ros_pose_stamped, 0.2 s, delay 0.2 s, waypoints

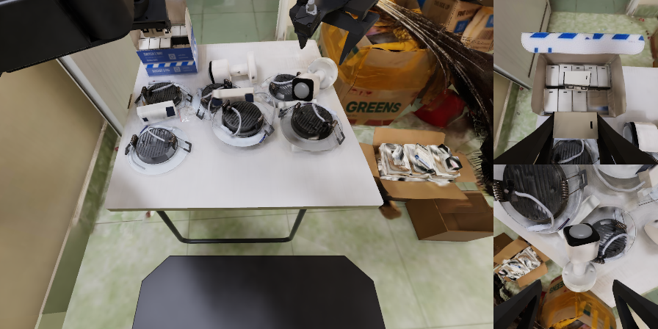R 593 -111 122, 3 -3 -100, 62 79 -1, 75. L 665 211 134, 68 8 -73, 12 -99 0, 42. Base. Camera 217 25 360, 50 0 -87, 0 -100 0
right_pose: {position: {x: 0.5932, y: -0.1107, z: 0.1222}, orientation: {x: 0.327, y: 0.945, z: -0.011, w: 0.021}}
right_gripper: {position: 0.0753}
left_pose: {position: {x: 0.6653, y: 0.2113, z: 0.1335}, orientation: {x: -0.928, y: -0.054, z: -0.367, w: 0.022}}
left_gripper: {position: 0.0418}
base: {forward: 0.0000, left: 0.0000, turn_left: 0.000}

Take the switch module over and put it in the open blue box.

right_pose: {position: {x: 0.5874, y: -0.0877, z: 0.0894}, orientation: {x: 0.306, y: 0.951, z: -0.041, w: 0.011}}
right_gripper: {position: 0.0764}
left_pose: {position: {x: 0.6814, y: 0.2147, z: 0.1170}, orientation: {x: -0.928, y: -0.057, z: -0.367, w: 0.029}}
left_gripper: {position: 0.0000}
base: {forward: 0.0000, left: 0.0000, turn_left: -0.001}
